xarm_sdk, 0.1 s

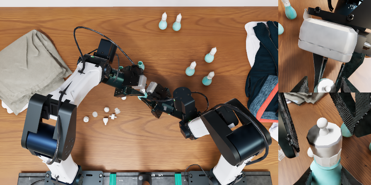R 305 6 70, 47 80 -36, 86 -51 -1, 27. L 309 12 133, -13 -81 -57, -98 18 -4, 38. Camera 24 30 908, 33 -1 -94, 0 -100 1
right.set_servo_cartesian([305.5, 6.4, 69.8, -178.3, -68.7, 57.8])
right.set_gripper_position(236)
left.set_servo_cartesian([309.4, 12.1, 132.9, -176.0, -54.9, -103.6])
left.set_gripper_position(337)

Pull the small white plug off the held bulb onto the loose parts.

right.set_servo_cartesian([305.6, 6.5, 69.8, -178.3, -68.7, 57.8])
right.set_gripper_position(147)
left.set_servo_cartesian([309.5, 12.1, 133.1, -175.8, -54.9, -103.9])
left.set_gripper_position(313)
